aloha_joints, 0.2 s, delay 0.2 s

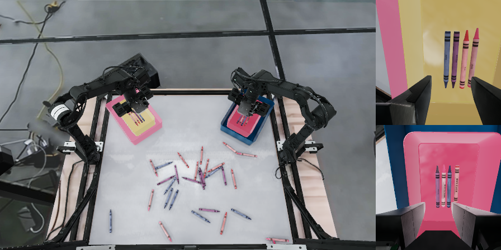R joints -50 93 65 -60 -2 -109, 221 -270 95, 0 0 -100, -53 -85 -1, 38. L joints 49 98 71 -62 0 101, 230 257 93, 1 0 -100, -61 80 -1, 38. Camera -296 10 1036, 42 0 -91, -1 -100 0
[0.850, 1.713, 1.235, -1.087, -0.009, 1.764, 0.47, -0.868, 1.622, 1.142, -1.049, -0.034, -1.895, 0.48]

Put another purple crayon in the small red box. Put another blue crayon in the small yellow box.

[0.848, 1.591, 1.334, -1.315, -0.009, 1.763, 0.50, -0.875, 1.491, 1.244, -1.290, -0.034, -1.901, 0.50]
